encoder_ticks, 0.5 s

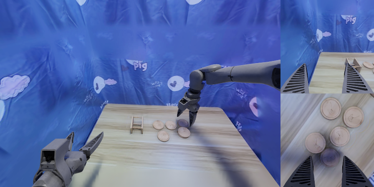R joints 42 -44 -119 -72 8 7 64, 573 -276 62, 0 1 -100, 84 54 0, 95. L joints 128 -3 -8 -164 -5 16 -6, 350 258 226, 94 0 -35, 0 -100 -1, 119. Base. Camera 50 26 660, 81 0 -58, 0 -100 0
2531,1551,692,1225,2137,2123,2777,95,3500,2008,1957,187,1996,2231,1980,119,0,0,2048

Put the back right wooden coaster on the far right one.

2511,1595,672,1321,2131,2220,2753,97,3500,2008,1957,187,1996,2231,1980,119,0,0,2048
